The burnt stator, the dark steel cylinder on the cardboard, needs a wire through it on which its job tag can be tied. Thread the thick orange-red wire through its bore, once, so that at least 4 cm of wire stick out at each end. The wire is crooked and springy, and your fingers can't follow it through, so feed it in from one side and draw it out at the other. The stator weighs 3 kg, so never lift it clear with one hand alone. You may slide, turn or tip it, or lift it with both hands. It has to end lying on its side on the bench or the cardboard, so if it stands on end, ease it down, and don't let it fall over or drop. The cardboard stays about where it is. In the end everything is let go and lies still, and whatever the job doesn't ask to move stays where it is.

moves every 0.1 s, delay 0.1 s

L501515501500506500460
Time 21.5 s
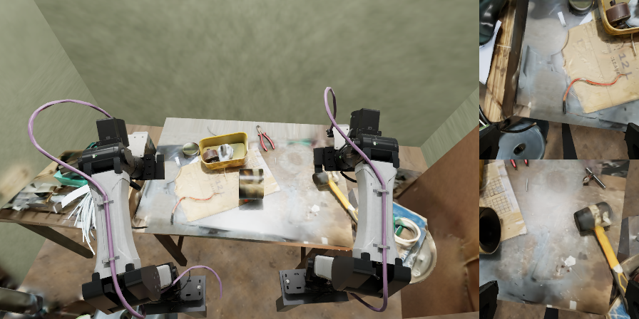C555 R567657356500588548600498505090 L430657353499587549600499505090

L501530502500512500460
L503533502500513500462
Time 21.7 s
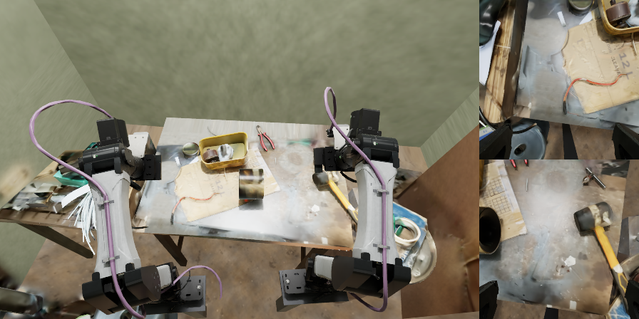C555 R567657356500588548600498505090 L430659353499588548600499503062

L503532504502516500483
L505530507505519500491
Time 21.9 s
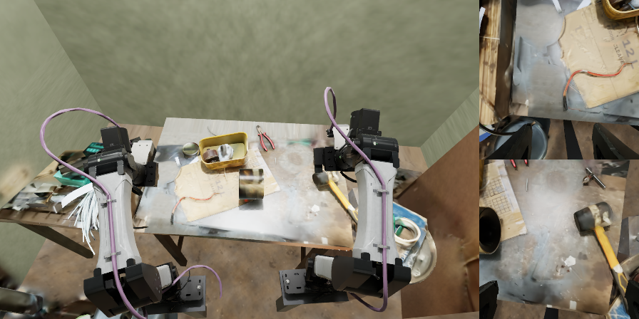C555 R567657356500588548600498505090 L430667353503589545600498498039

L504526506505517500500
L505529506505519500500
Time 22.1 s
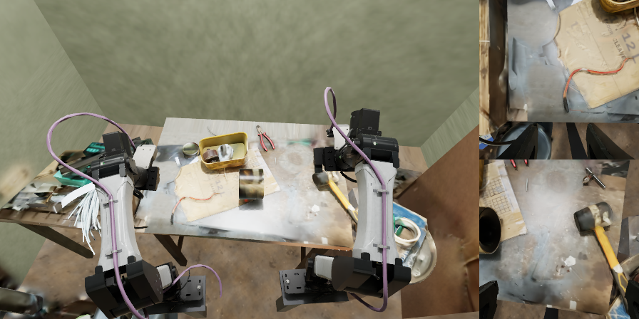C555 R567657356500588548600498505090 L430673353506590544600498490035

L505530508506520500500
L505528506505518500500
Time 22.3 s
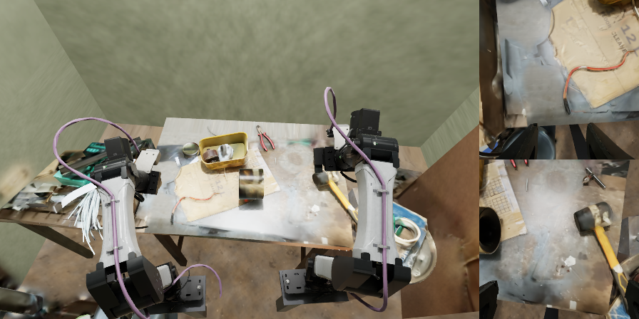C555 R567657356500588548600498505090 L431678353510589544598498482035

L505530506505519500500
L505533508505520499500
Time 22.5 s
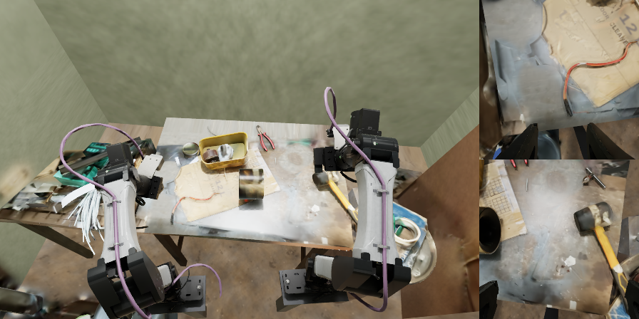C555 R567657356500588548600498505090 L431684353513589543597498475035

L505532507504518499500
L505535506503519499500
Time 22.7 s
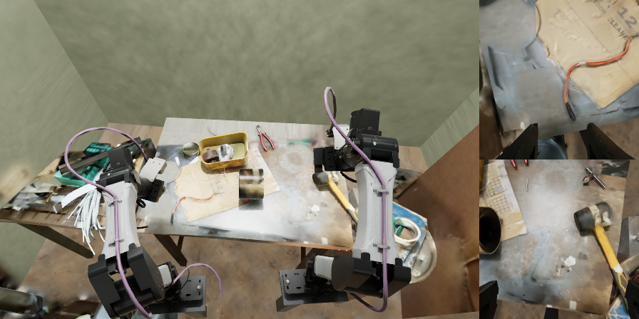C555 R567657356500588548600498505090 L431689353516589543594498467035

L505531507504519499500
L505530506504518499500
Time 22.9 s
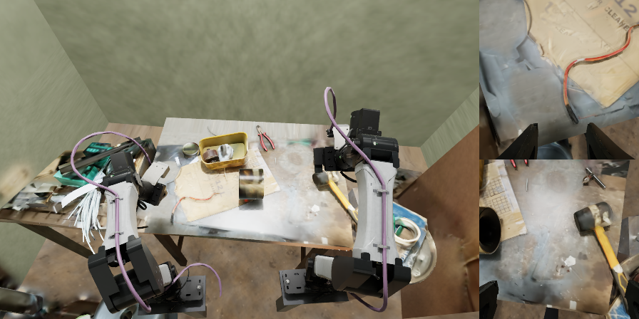C555 R567657356500588548600498505090 L432695354520589541591499459035

L505521504503513498500
L505516504503511498500
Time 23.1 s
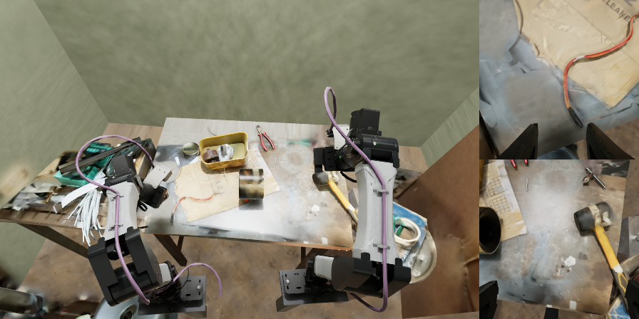C555 R567657356500588548600498505090 L432700354523589539588499453035

L505514503503510498500
L505517501502510498500
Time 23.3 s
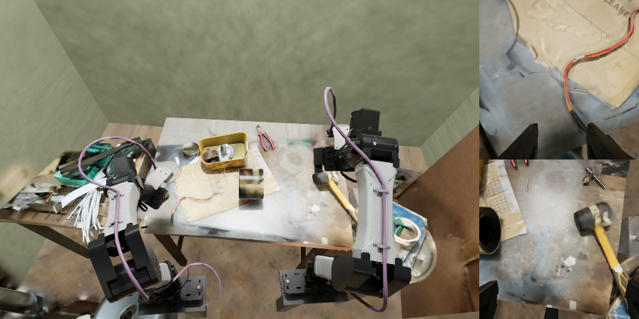C555 R567657356500588548600498505090 L432702355524589540586500449035

L506517499501509497500
L505513499501507497500
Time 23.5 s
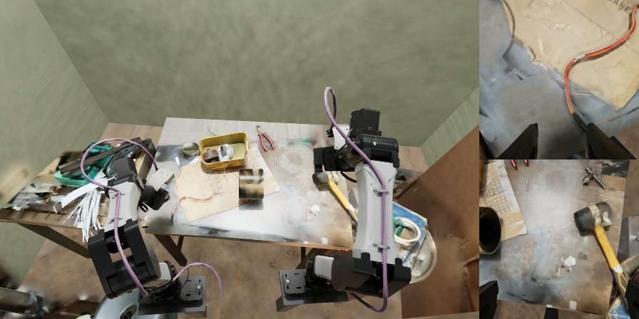C555 R567657356500588548600498505090 L432705356525589539584500445035

L505511500501506497500
L505510499501506497500
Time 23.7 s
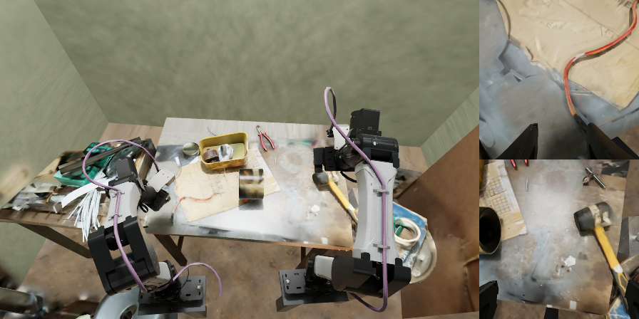C555 R567657356500588548600498505090 L432707356526588539582501443035

L506511498500506497500
L506512497500506496500
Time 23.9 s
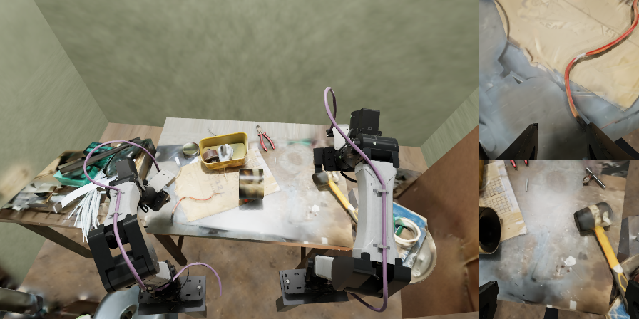C555 R567657356500588548600498505090 L432708356527588539581501441035

L506509497499504496500
L506506497499503496500
